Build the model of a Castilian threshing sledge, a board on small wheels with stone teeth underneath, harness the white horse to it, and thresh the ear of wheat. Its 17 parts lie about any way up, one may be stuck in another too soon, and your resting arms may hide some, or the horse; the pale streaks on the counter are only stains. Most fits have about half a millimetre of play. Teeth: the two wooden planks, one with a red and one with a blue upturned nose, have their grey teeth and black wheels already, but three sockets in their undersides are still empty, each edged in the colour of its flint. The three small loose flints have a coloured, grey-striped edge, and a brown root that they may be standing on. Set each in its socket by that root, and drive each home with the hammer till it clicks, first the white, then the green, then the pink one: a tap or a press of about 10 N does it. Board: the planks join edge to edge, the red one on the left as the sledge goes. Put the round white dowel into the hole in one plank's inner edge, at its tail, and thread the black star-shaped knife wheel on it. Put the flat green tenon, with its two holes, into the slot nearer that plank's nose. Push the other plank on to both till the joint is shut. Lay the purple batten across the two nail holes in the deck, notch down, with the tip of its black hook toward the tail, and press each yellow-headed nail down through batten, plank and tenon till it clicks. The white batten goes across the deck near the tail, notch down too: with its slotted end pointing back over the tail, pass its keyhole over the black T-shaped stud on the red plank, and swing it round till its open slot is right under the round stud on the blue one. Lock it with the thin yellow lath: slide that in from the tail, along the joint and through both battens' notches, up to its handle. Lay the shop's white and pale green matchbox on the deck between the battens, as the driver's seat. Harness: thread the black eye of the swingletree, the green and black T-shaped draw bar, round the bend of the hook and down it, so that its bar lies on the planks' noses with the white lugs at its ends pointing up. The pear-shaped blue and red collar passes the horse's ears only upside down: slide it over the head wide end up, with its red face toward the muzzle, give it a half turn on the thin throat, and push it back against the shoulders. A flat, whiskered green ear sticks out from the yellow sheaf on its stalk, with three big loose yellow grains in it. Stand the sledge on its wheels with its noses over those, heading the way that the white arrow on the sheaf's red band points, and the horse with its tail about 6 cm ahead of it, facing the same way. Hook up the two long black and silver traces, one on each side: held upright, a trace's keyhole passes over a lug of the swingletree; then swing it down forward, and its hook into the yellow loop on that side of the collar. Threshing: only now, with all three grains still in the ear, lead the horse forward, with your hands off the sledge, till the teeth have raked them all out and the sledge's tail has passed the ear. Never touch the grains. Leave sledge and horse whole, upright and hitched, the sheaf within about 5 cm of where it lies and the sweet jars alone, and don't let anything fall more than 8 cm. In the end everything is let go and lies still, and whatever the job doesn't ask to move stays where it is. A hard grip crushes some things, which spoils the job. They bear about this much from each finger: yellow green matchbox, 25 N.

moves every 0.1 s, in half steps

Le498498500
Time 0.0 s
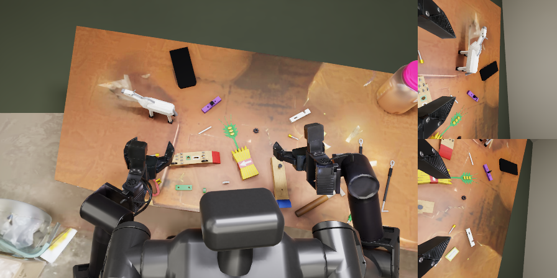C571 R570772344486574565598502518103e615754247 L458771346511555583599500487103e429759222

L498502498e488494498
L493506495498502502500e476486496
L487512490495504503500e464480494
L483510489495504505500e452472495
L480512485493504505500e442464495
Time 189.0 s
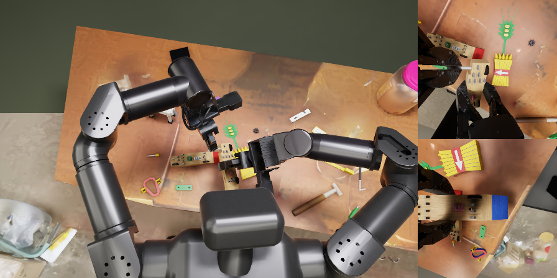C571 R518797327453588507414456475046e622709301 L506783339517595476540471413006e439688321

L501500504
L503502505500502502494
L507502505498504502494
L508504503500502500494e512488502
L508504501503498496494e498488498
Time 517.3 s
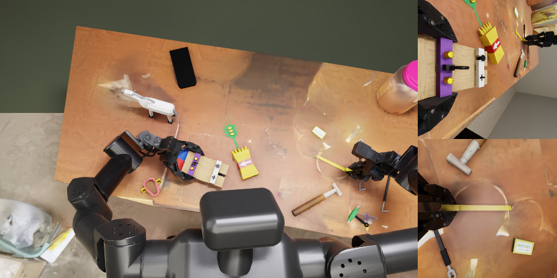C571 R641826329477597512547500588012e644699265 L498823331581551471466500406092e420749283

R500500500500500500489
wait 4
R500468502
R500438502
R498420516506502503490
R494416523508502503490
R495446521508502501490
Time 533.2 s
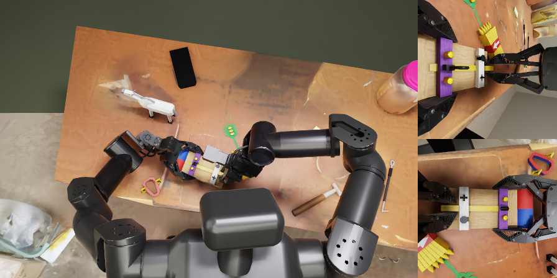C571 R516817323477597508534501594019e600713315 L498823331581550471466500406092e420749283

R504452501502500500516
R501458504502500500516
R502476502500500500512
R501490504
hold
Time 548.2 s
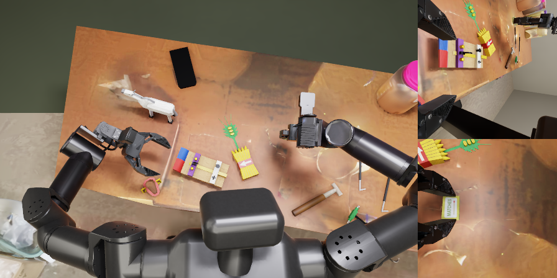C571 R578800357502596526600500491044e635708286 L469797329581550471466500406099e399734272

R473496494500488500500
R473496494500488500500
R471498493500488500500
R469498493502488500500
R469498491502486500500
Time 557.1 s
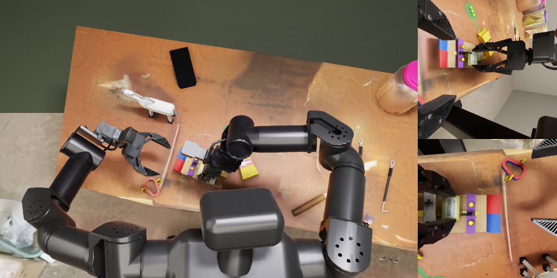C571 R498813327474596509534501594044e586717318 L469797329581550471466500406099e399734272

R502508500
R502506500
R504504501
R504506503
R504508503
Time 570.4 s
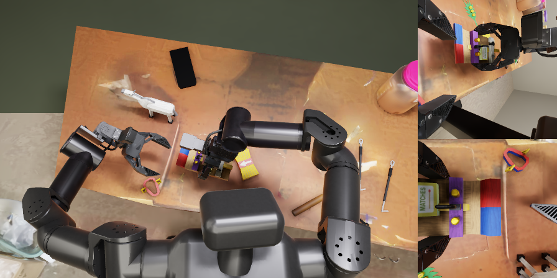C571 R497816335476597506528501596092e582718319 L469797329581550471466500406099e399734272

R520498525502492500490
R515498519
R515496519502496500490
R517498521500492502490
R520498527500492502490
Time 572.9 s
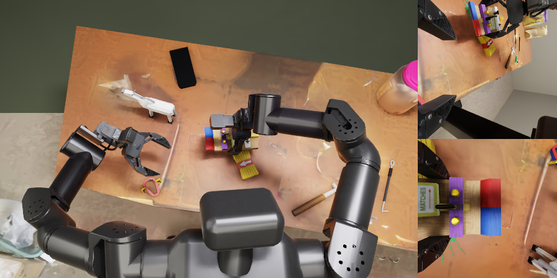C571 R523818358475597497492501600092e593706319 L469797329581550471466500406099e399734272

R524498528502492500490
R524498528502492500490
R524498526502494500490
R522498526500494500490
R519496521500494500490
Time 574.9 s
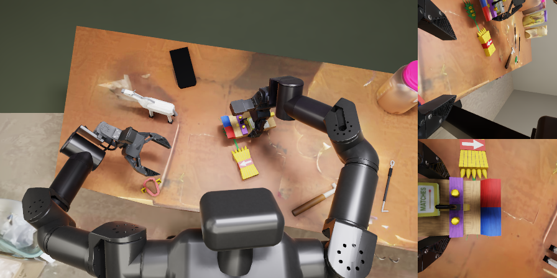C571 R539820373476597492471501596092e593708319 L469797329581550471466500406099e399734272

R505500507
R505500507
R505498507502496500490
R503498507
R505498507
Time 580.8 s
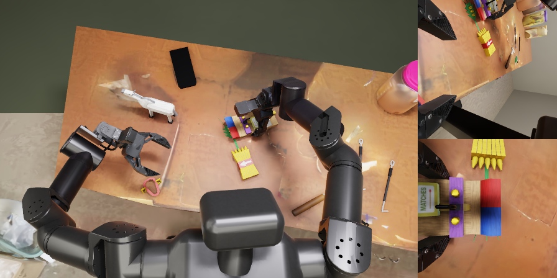C571 R543829378475596491466500594092e585719318 L469797329581550471466500406099e399734272

R501504496
R501504496
R501504496
R501504496
R501504496
R501502496
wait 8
R500500502500502500514
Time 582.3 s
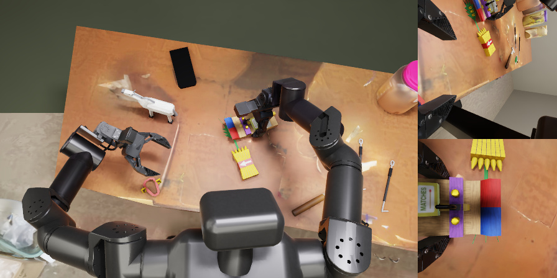C571 R543830377476596491466500594092e585719318 L469797329581550471466500406099e399734272

R500500502500502500509
R498500500500500500507
hold
R498502498
R500502498
R501504496
R502482498
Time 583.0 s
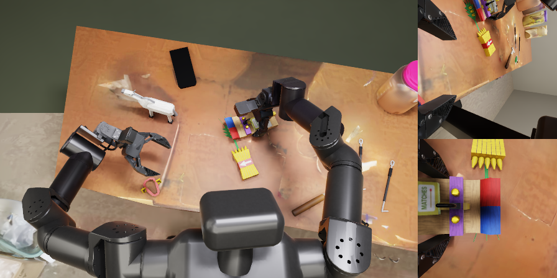C571 R543829378475597491466500594100e585719318 L469797329581550471466500406099e399734272

R506460499
R506440503
R502434500
R498432500
R500432498
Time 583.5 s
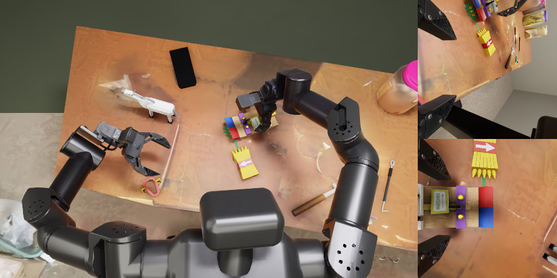C571 R544814378476597491466500594100e593707319 L469797329581550471466500406099e399734272

R500460498
R500488500
R499504496
R499504494
R501504494
R501504496
R501504496
R501504496
R499504496
R499504496
R499504496
R499504496
R499504496
R501504496
R501504496
hold
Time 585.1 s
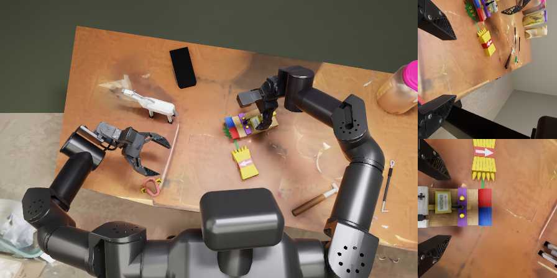C571 R544811378476597491466500594100e596704319 L469797329581550471466500406099e399734272

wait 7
R509500497e507496497
R536500491500504502500e528492492
R575500483497510506500e554486480
R612500471496514510500e578480468
R633500454496518514500e596476452
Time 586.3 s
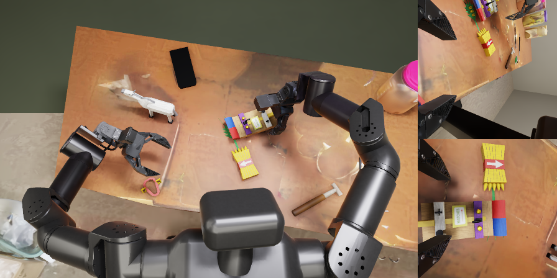C571 R559811372469594490472501596100e607701313 L469797329581550471466500406099e399734272

R638496434493524517500e605474435
R630490417492530523500e610476418
R612484404495534532500e608480402
R591480397496540538500e600486388
R567474397498544540500e587494380
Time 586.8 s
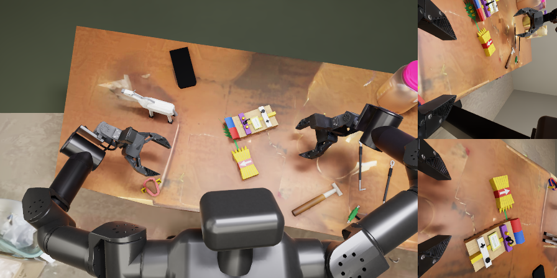C571 R586808349442581500501501600100e632697291 L469797329581550471466500406099e399734272

R541466407501546543500e572500376
R520460422503544543500e555508381
R508460438504540541500e539514391
R499462457505536535500e526516409
R496470471504528527500e515512429
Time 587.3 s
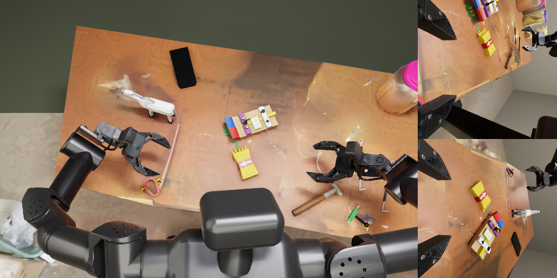C571 R589798333422556527535505593100e644699265 L469797329581550471466500406099e399734272

R496478485503516517500e509508457
R501490496501508506500e503502482
hold
R499498504
hold
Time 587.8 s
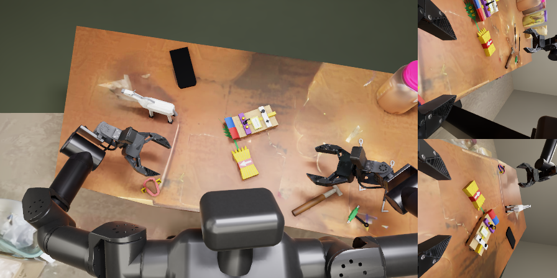C571 R589796332421552531540506591100e645700260 L469797329581550471466500406099e399734272

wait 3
R498500500e500500498
R494500501502506502500e501502496
R488498502503514507500e501504496
R482498501504520513500e501508494
R482498501504526515500e501510492
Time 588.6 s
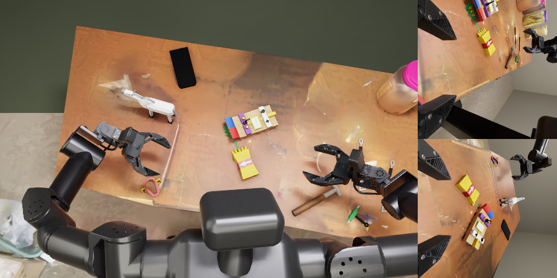C571 R586796334422546543551506586100e645701260 L469797329581550471466500406099e399734272

R484504496500534516500e500510488
R493504495498540516500e500508486
R507506491496546516500e500510484
R524508488493554517500e500510484
R540516478490560515500e501510482
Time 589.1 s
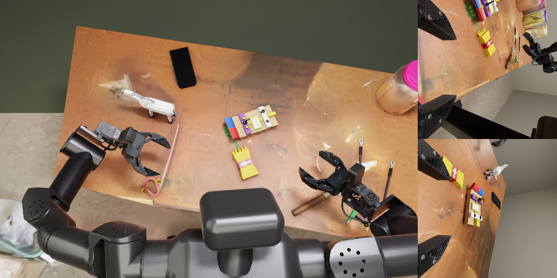C571 R590796335442537573581516556100e645703257 L469797329581550471466500406099e399734272

R556526466484562512500e501508480
R574532453480564511500e501508480
R586538439479566507500e501506480
R594544419475566504500e501506480
R598546402471564502500e501502480
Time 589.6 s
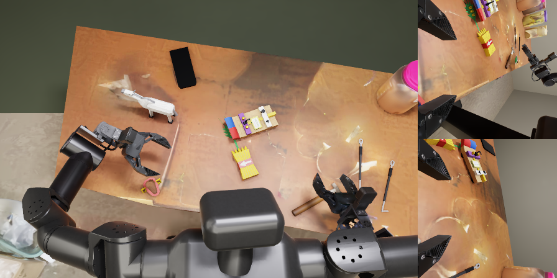C571 R612804322491549587597525496100e645705253 L469797329581550471466500406099e399734272

R596544387470562499500e501500482
R589538384470558497500e500500484
R577532382470550495500e500500484
R564524389475542494500e500498486
R551514407479536495500e500500488
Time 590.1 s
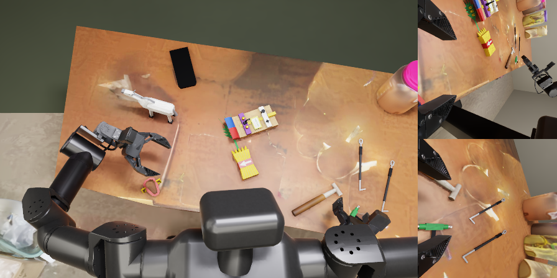C571 R634812294531568566583514447100e646705249 L469797329581550471466500406099e399734272

R536510423482526497500e501498492
R519502456492514499500e501498494
R506500489e501502496
hold
hold
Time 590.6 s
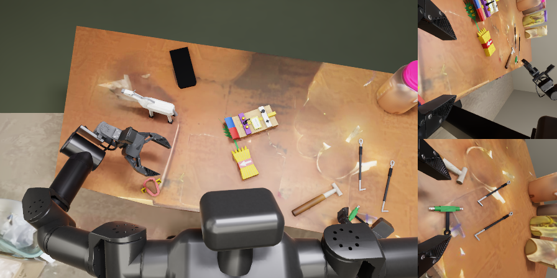C571 R638813286538571559578510438100e646705248 L469797329581550471466500406099e399734272

hold
hold
hold
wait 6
R505508505500500500460
R506516511500500498460
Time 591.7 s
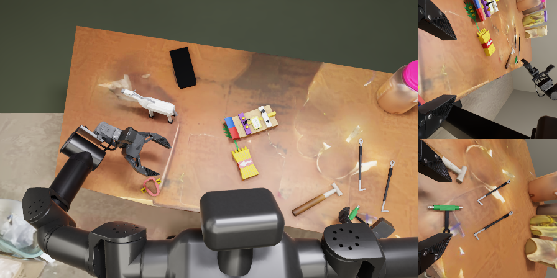C571 R639814287539571559578509438086e646705249 L469797329581550471466500406099e399734272

R506518515500500498460
R502518512500500500463e497510506
R501508506500500500478e499502492
R504508503500502500487
R508512503
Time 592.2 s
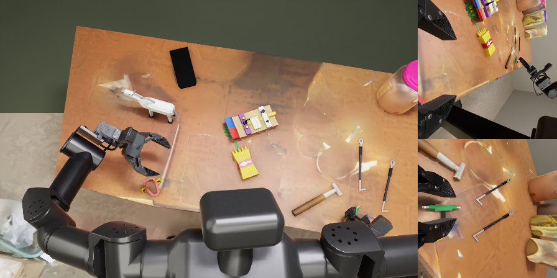C571 R640817289539571559578509438041e645708251 L469797329581550471466500406099e399734272

R502512510
R502510510
R501510508
R501510508
R501510508
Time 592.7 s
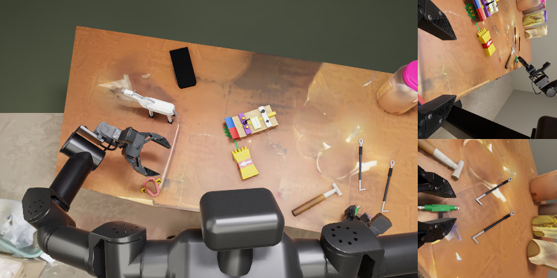C571 R641820291539571559578509438040e644710253 L469797329581550471466500406099e399734272

R499506504
R499506504
R499508504e499504494
R499508504e499504492
R502506500
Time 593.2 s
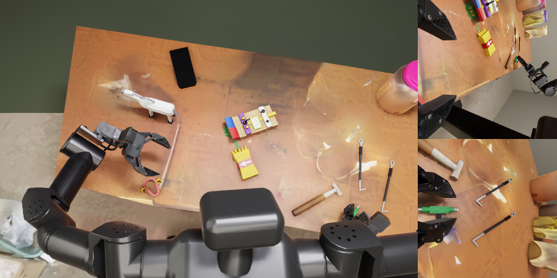C571 R641821292539571559578509438040e644711253 L469797329581550471466500406099e399734272

R504508499
R502506500
R498506502
R500508502
R499508504
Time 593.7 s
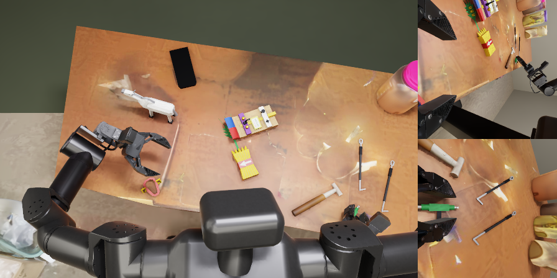C571 R642823292539571559578509438040e644712253 L469797329581550471466500406099e399734272

R499508504
R499508504
R500506502
R498502502500500500460
R498502502500500500460e502500490
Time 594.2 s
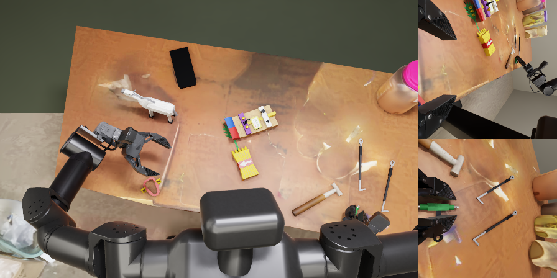C571 R642824292539571559578509438021e644713254 L469797329581550471466500406099e399734272

R498502502500500500471e502500490
R502500498500500500488
R501500496500500500488
R500500498500500500488
hold
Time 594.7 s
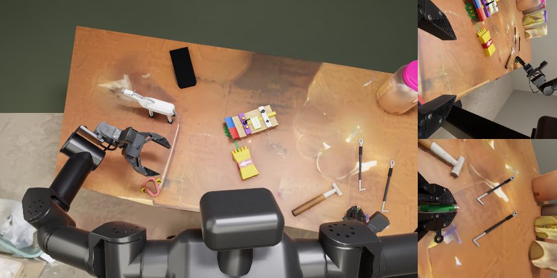C571 R642824292539571559578509438013e644711252 L469797329581550471466500406099e399734272

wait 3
R500470500
R500438500
R508422499
R506420503
R505450505
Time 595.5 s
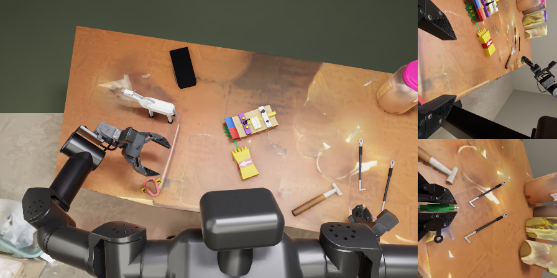C571 R642810292539571559578509438013e646697242 L469797329581550471466500406099e399734272

R505482505
hold
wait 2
R490498511504498503490
R481498517505494507490
R477498521505494509490
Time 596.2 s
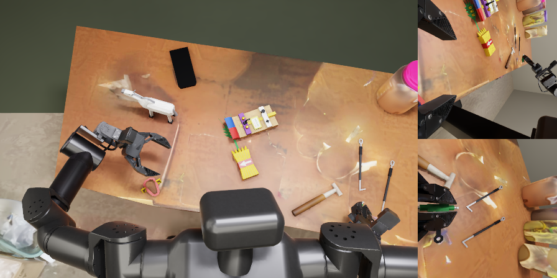C571 R639809294535571562579513441013e646695241 L469797329581550471466500406099e399734272

R480496521505494507490
R480494523507494507490
R481496519505494507490
R488498512503496505490
R490498515503498505490
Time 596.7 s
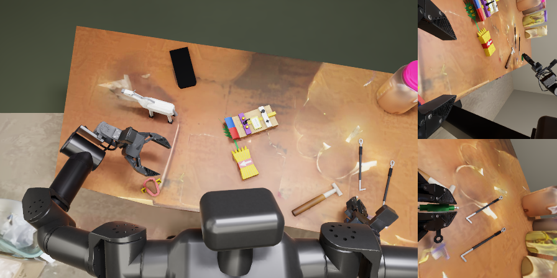C571 R635808299528570566581519445013e646695241 L469797329581550471466500406099e399734272

R485496518505496507490
R478496523505494507490
R481496519505494507490
R479496521505494509490
R480496521505494507490
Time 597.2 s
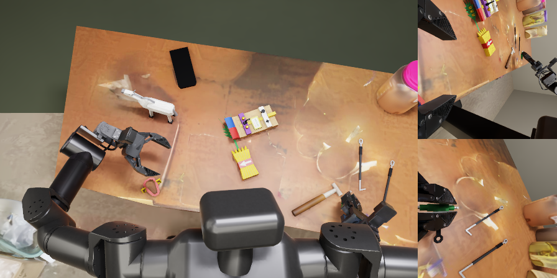C571 R629807304519568571583528451013e646695241 L469797329581550471466500406099e399734272

R487494518503496505490
R487498516503496507490
R483496520505496507490
R480496521505494507490
R476496523505494509490
